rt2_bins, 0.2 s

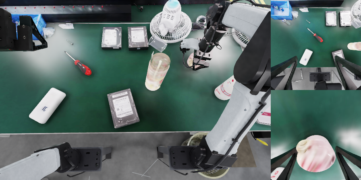R 421 -297 22, -1 0 -100, 97 -25 -1, 98. L 277 273 295, 44 -1 -90, 1 -100 1, 98. Camera 53 3 537, 38 -1 -92, -1 -100 1

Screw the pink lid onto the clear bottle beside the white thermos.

0 128 128 128 128 128 128 0 128 128 128 128 128 128 0
